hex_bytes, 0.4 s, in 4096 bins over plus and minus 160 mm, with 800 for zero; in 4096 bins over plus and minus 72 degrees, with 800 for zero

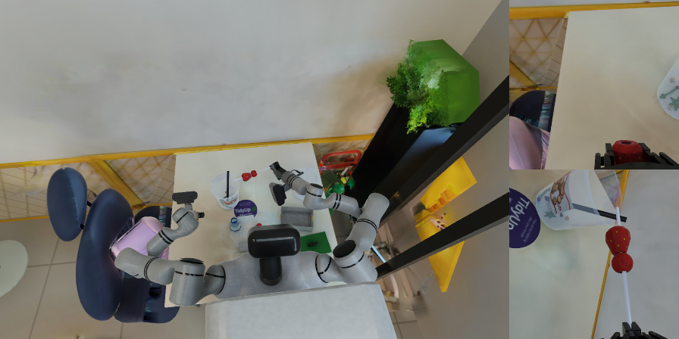R 55 1056 653, -42 55 72, -30 -83 47, 5. L -303 1163 464, -12 91 40, 99 8 12, 40. Camera 1277, -2 85 52, 100 2 0

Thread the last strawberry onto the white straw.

800800800800800800FFFB8CA6A57972A7DEAEBFFF
